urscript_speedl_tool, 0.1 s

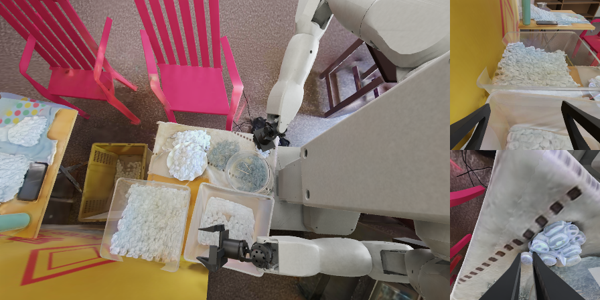R 162 857 238, -13 99 -6, 39 -1 -92, 14. L -83 694 -159, -93 36 6, 6 -1 100, 89. Camera 875, 0 97 25, 100 0 0

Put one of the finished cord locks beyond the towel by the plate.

speedl(in_tool([0.008, 0.014, -0.013, 0.00, 0.00, 0.00]), a=5) # right
rq_move(255) # right
speedl(in_tool([0.000, 0.000, 0.000, 0.00, 0.00, 0.00]), a=5) # left
rq_move(2) # left
